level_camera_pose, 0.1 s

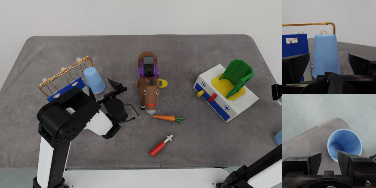R 592 559 241, 36 87 -34, -50 -12 -86, 32. L -179 586 404, -55 0 83, 83 3 55, 82. Camera 695, 0 85 52, 100 0 0
R648640310536587466450488414032 L455646351445500583583503555082

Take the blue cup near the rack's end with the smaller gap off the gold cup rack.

L455647351444500583583503556082
